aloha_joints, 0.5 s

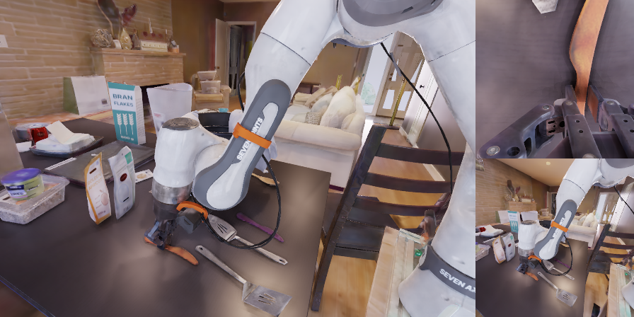R joints 5 36 15 -118 -34 163 33, 580 239 16, 20 6 -98, -25 97 1, 20. Camera 159 507 480, 54 -74 -41, -79 -60 5
[0.085, 0.630, 0.256, -2.063, -0.588, 2.851, 0.583, 0.22]

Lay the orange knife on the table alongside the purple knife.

[-0.093, 0.266, 0.336, -2.479, -0.499, 2.920, 0.543, 0.00]
